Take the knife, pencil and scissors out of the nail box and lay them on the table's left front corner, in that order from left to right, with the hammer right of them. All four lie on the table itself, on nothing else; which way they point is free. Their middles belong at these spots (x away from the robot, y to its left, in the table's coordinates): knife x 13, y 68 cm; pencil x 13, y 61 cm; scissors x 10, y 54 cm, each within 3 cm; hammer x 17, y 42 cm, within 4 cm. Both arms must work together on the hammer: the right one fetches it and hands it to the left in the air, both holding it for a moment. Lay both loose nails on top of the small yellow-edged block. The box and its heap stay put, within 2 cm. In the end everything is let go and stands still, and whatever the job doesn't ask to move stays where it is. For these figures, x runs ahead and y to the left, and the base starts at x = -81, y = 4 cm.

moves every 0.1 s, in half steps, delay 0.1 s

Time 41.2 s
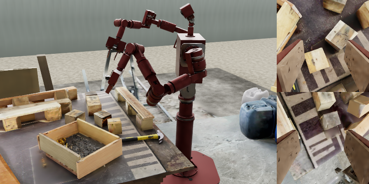C520 R446630788466585460406466509046e516576871 L452646652454589507516501599042e522632612 E500530

B509504479
B509503479
B509503479
B509503479
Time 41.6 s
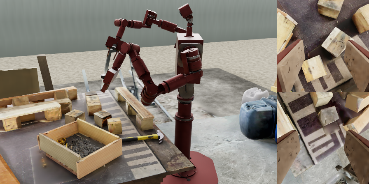C520 R445630793464585462407466513046e518576873 L446646657455589509520501598042e514632614 E500530

B510503479
B510503479
B510503479
B510502479
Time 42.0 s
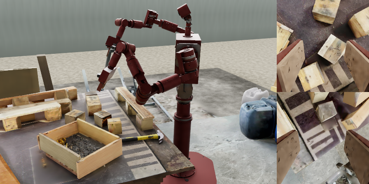C520 R444630798463585463407466516046e521576875 L439646662455589511524501597042e506632617 E500530

B510502479
B510502479
B510502479
B510502479
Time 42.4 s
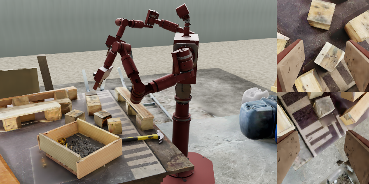C520 R443630803461585465408466520046e523576877 L433646668455589513528501596042e497632619 E500530

B510502479
B510502479
B510502479
B510502479
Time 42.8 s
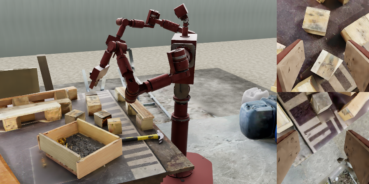C520 R442630808460585466409466524046e525576879 L427646673456589515532501595042e489632623 E500530

B510502479
B510502479
B510503479
B510503479
